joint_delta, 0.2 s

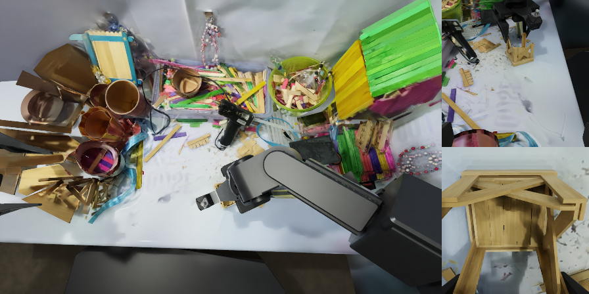R joints -68 33 93 -92 -45 57 61, 377 -130 57, 2 1 -100, 84 54 3, 59. L joints 27 -71 -40 101 58 -58 -6, 320 229 219, 13 -93 -35, -99 -14 0, 86. Camera 314 -85 603, 27 3 -96, 15 -99 1

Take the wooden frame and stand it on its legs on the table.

R477515498458438491549494
